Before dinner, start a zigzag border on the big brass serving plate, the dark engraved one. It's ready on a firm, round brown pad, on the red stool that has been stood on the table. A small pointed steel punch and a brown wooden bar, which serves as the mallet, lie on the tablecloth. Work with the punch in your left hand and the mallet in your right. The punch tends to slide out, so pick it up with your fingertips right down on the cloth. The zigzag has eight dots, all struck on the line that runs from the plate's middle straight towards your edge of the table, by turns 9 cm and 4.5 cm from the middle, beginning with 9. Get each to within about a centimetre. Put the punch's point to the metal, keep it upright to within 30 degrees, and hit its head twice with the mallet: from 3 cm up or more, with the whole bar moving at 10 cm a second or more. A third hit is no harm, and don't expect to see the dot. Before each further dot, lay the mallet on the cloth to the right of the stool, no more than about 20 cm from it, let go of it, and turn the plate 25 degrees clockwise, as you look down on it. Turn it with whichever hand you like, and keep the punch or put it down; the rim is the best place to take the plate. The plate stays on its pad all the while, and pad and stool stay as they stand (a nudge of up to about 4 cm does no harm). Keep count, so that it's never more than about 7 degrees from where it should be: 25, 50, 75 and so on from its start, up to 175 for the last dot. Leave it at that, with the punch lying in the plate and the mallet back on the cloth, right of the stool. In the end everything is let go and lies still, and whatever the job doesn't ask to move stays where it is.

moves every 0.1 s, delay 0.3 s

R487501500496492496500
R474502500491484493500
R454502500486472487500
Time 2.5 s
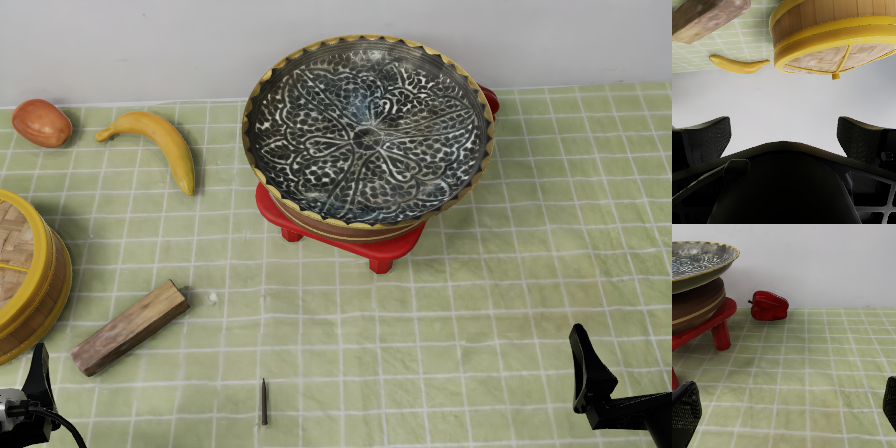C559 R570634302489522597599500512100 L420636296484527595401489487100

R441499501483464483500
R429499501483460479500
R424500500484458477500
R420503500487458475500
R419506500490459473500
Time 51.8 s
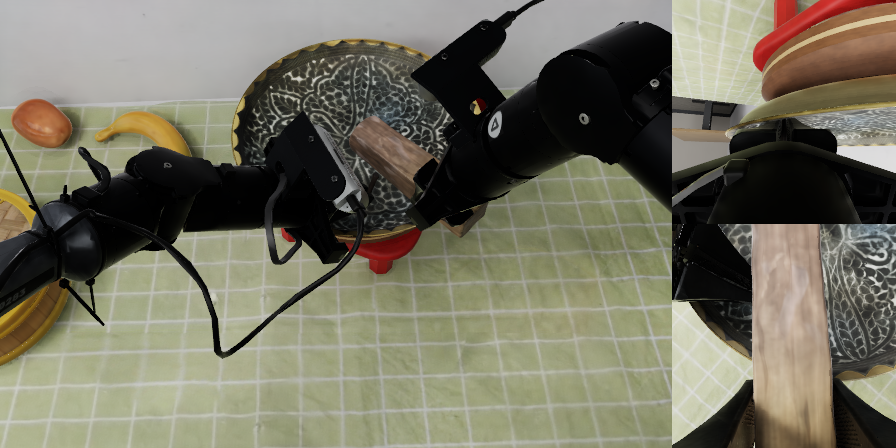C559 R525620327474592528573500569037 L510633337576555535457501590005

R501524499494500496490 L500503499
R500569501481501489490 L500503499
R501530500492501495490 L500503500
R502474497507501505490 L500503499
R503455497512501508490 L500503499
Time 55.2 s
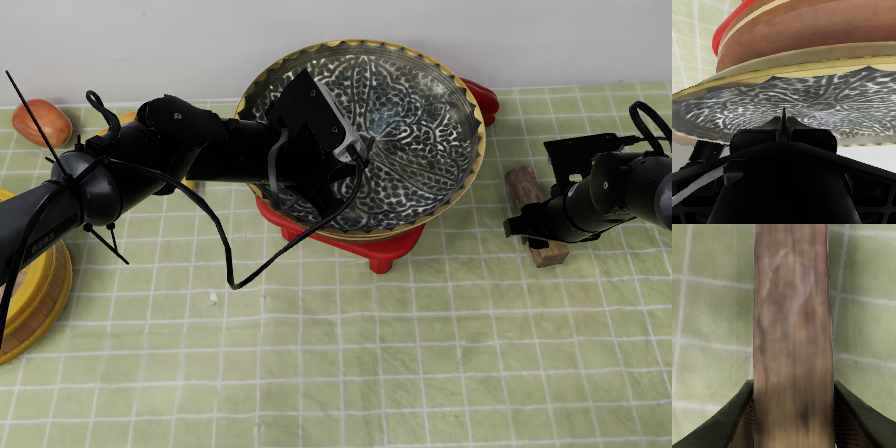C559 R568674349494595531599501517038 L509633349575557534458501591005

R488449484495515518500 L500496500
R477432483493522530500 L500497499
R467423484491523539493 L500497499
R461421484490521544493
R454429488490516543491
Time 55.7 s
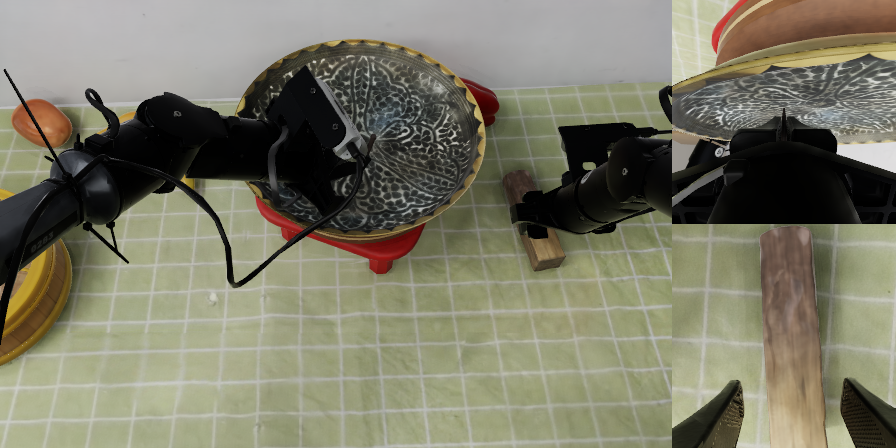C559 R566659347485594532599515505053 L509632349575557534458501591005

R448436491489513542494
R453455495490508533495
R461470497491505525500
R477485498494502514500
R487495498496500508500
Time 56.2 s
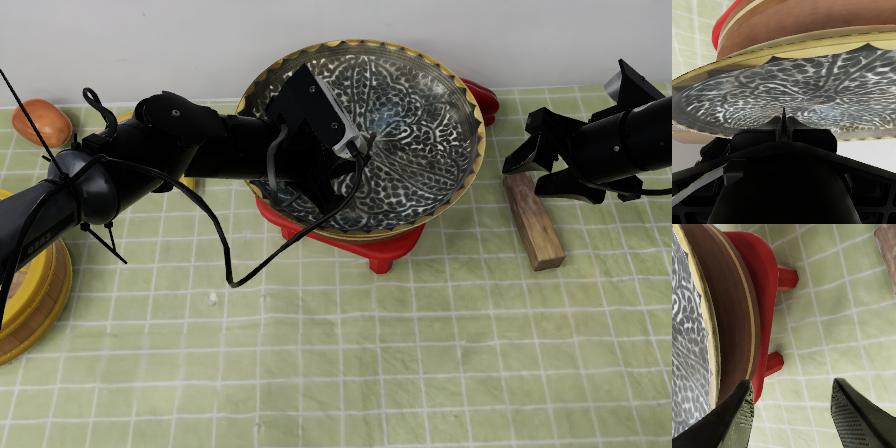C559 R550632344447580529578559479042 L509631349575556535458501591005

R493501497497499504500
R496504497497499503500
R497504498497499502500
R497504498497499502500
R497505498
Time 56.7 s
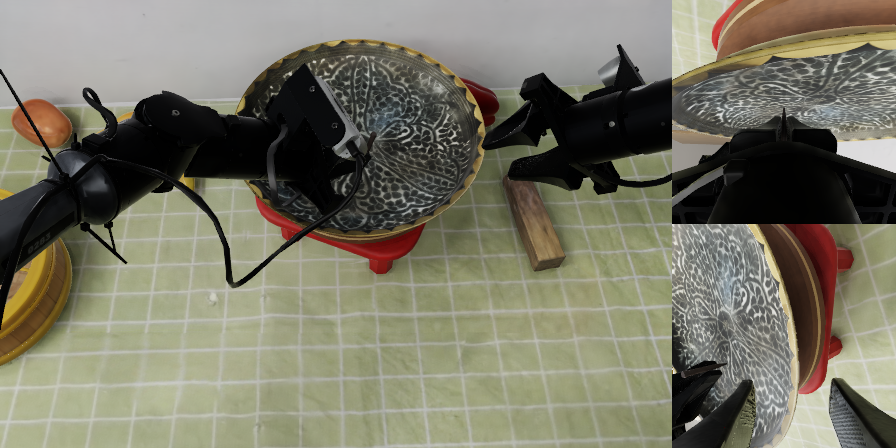C559 R544626345437572529567569473040 L509631349575556535458501591005

R498504499
R499502500
R500502499
hold
hold
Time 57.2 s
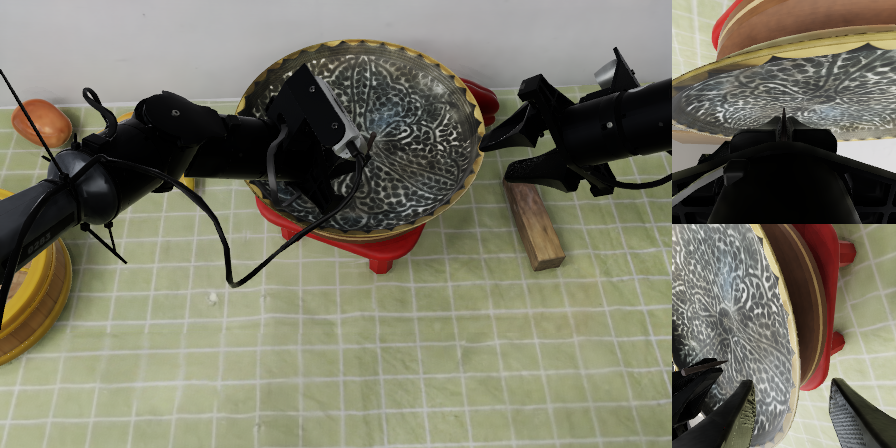C559 R543626344436571528566570472040 L509631349575556535458501591005

hold
R490512504500500500495
R481522508500500500495
R478526510500500500495
R483523512
R491513509502501499465
R497506506502501499466
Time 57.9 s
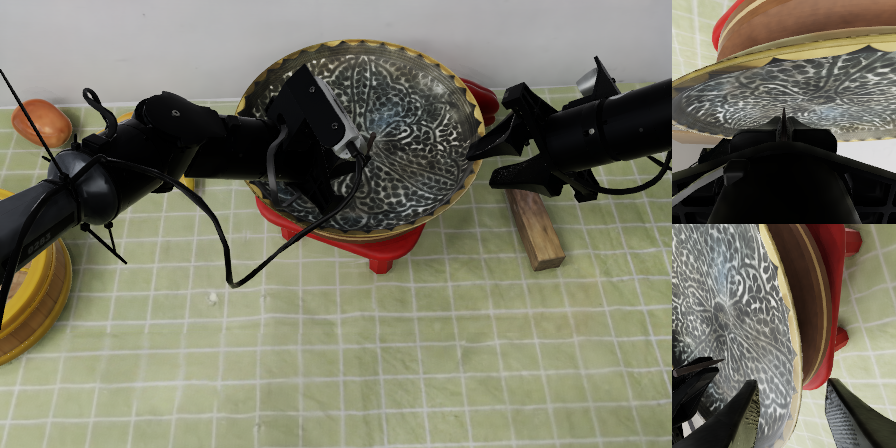C559 R538631344434571524566570472035 L509631349575556535458501591005

R500503504502501499480
R501501503502501499494
R499501496502509499494
R498501490502517499494
R495500485501524499494
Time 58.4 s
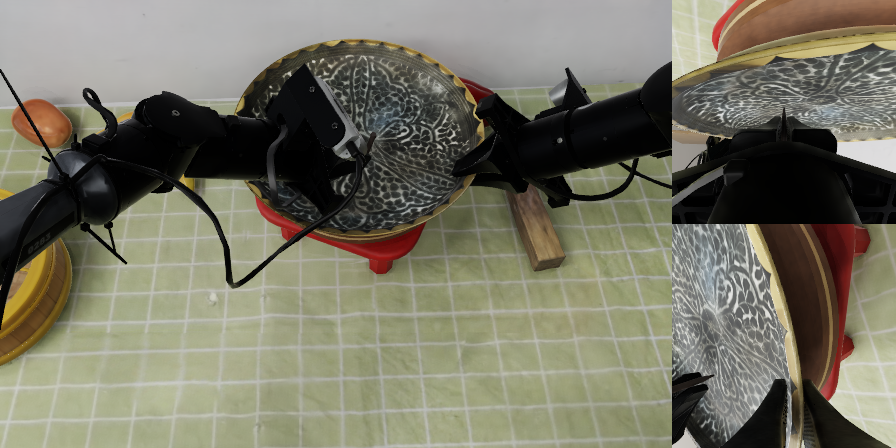C559 R535635346435571525566570472007 L509631349575556535458501591005

R493500482500527499494
R491500481500528499494
R490500481500528499494
R492500485500523499494
R494500489501518499494
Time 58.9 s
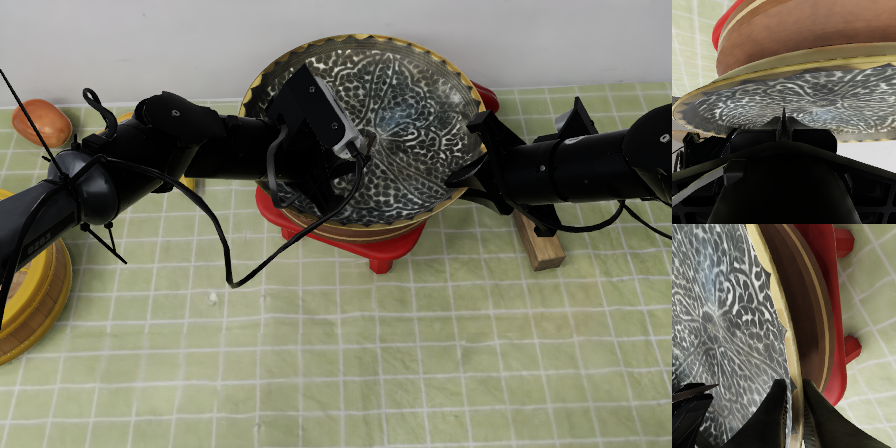C559 R533635341444572542557570456007 L509631349575556535458501591005

R498501493500511499494
R501501496500505499494
R503501498500502499534
R503501498501501499534
R509490490501501499525
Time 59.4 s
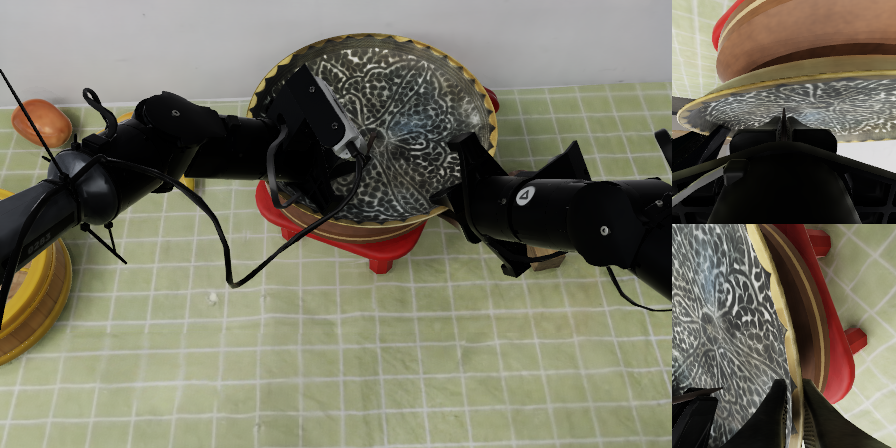C559 R529635336458572555543569442007 L509631349575556535458501591005

R514477483502500499506
R532481483506492488500
R547494485509485476500
R558520499510476464511
R561539511509471457511
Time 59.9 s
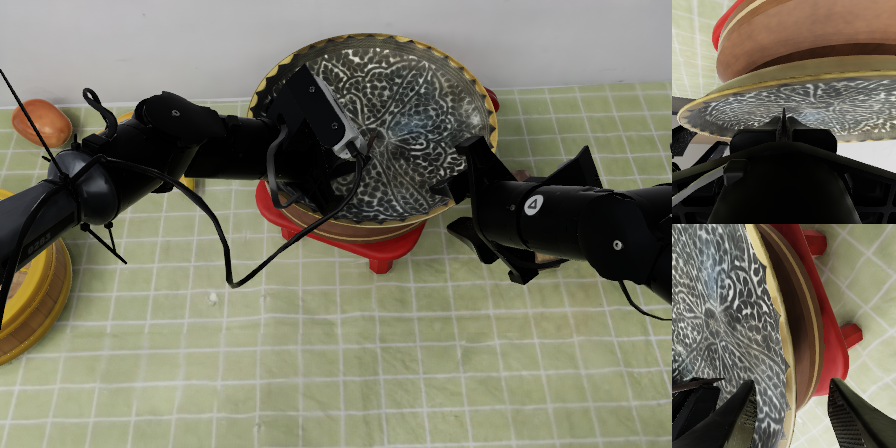C559 R531631333458572556544570443039 L509631349575556535458501591005

R558554523506466454513
R555563531503465454508
R551561533503465458507
R548557531503465461500
R538543525503472470500
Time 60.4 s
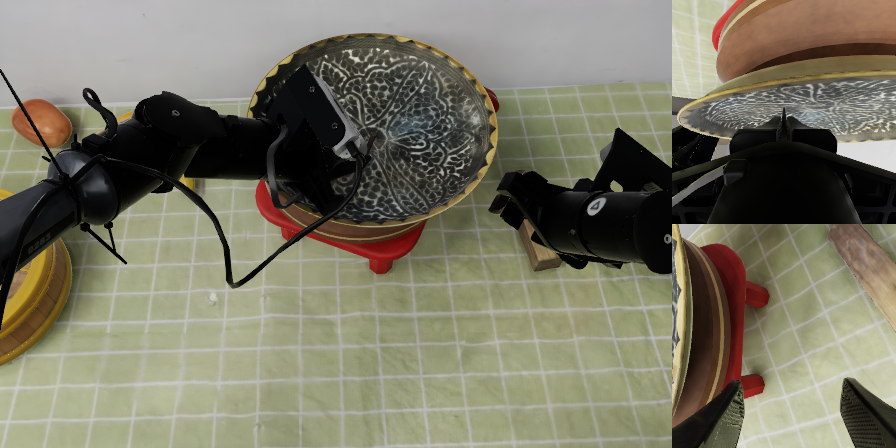C559 R552642336475581553586543474055 L509631349575556535458501591005

R530532520502478478500
R518516513502488487500
R511505509502494493500
R506498508502498497500
R505497506
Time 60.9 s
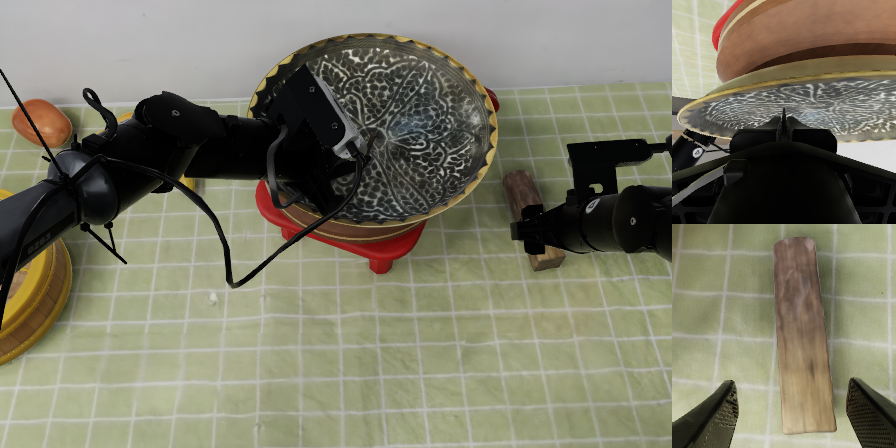C559 R567663345491588547599503514059 L509631349575556535458501591005

R505497506
R505497506
R504497505
R502498503
R501499502
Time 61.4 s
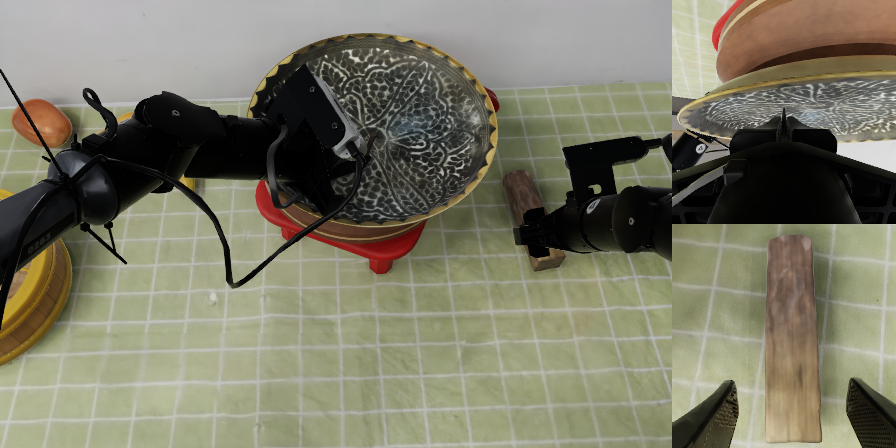C559 R568664346492587548599499517059 L509631349575556535458501591005

hold
hold
hold
hold
R498514503497501500500 L505505503
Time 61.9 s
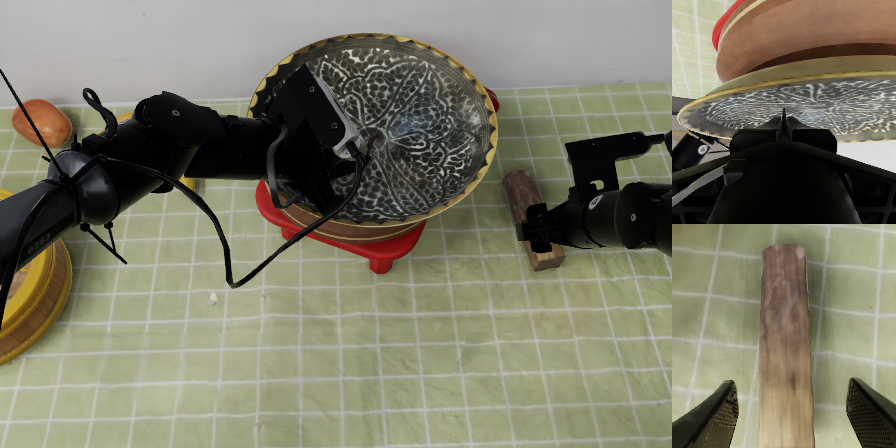C559 R569664347493587549599499517059 L509631349575556535458501591005

R496528507493501500500 L510509506
R496532506492501501494 L511511508
R496527504493501501494 L512513508
R496517502495501501492 L508512506
R496511502497501501495 L505511505
R496506501498501501460 L503510504
R496503499499500501460 L502510503
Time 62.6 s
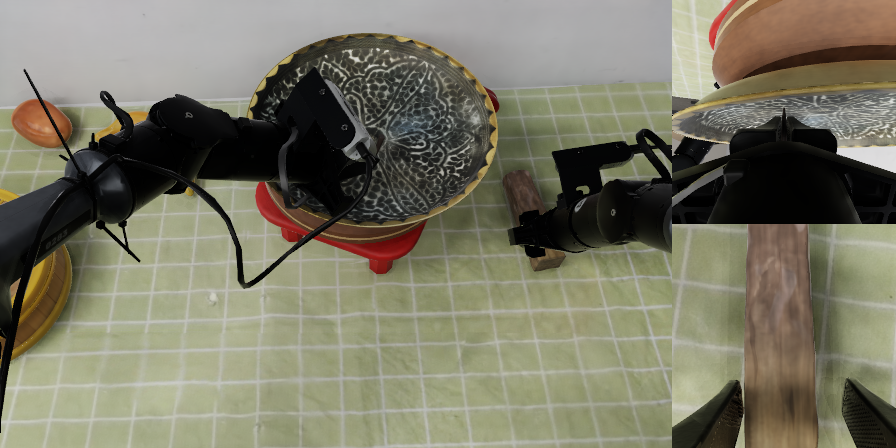C559 R569673349494591541599499516053 L512634350575556534458502591005

R496501499499500501463 L501509502
R496501498499500501463 L501509501
R495484498500500501463 L501509501
R494467498501500501490 L501510501
R492440497505501503490 L501509501
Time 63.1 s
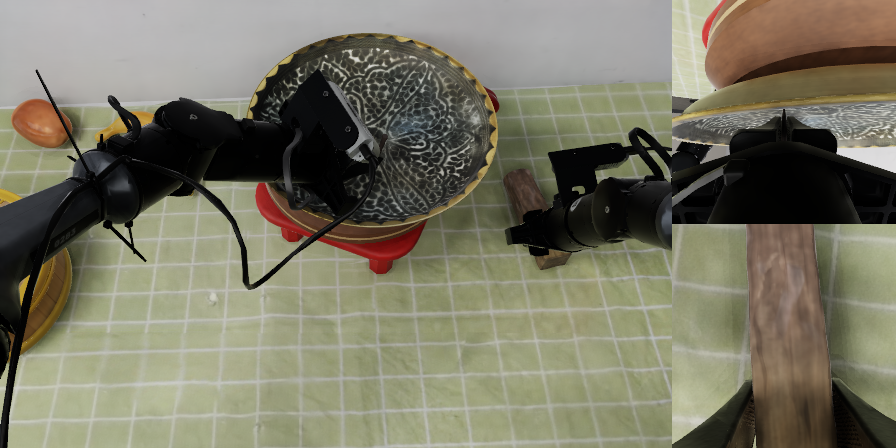C559 R569675350494591540599499516037 L513634350576555535458501591005

R491419499510502504490 L501509501
R486408498513501506490 L500508500
R482407496513501508490 L500508500
R470411492510495508490 L500508500
R460416489507490507490 L500507500
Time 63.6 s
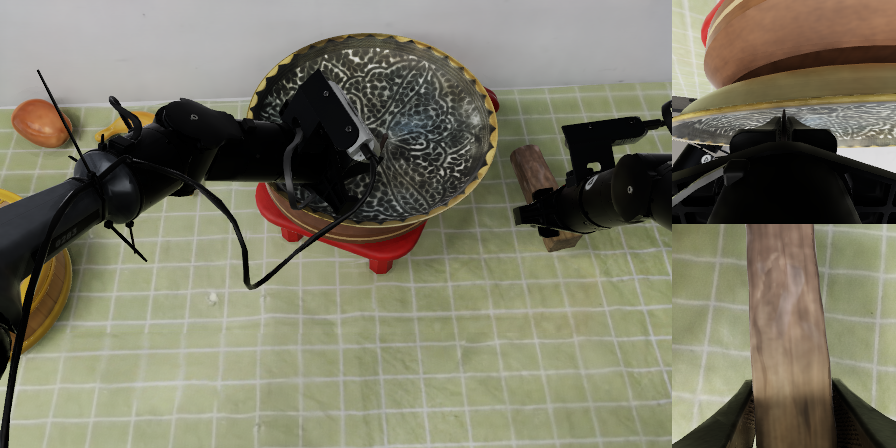C559 R568654350492588546599501516037 L513634351576555535458501591005

R444428485502479502490 L499507499
R433438482499470496490 L499507499
R428453479496464491490 L499507499
R428464477495462489490 L499506499
R444479481495470491490 L499506499
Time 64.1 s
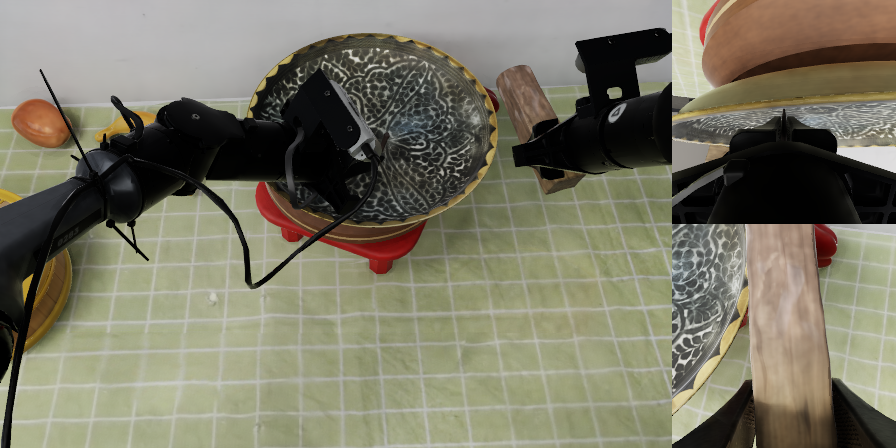C559 R554626348481583552595504530037 L513634351576555535458501591005

R458486484496478493490 L499506499
R478492490498488497490 L499506499
R490495494499495499490 L499506499
R497496496 L499506499
R498496497 L499506499
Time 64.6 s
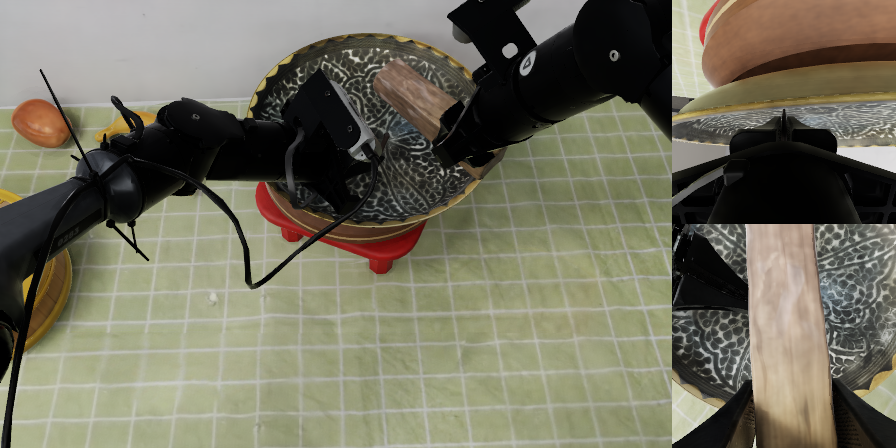C559 R529613341470588536574497567037 L513634351576555535458501591005

R498496497 L499506499
R498496497 L499506499
R499497498 L499506499
R499497498 L499506499
R499497499 L499506499
